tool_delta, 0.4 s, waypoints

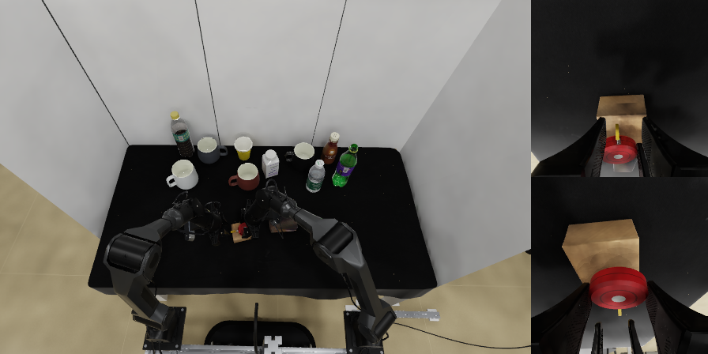R -54 1001 398, -38 92 -12, 17 -6 -98, 51. L -126 994 392, 40 91 9, -17 -2 99, 34. Camera 1064, 2 85 52, 100 -2 0

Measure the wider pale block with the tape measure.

R592485455514498527479 L487501474501503528525
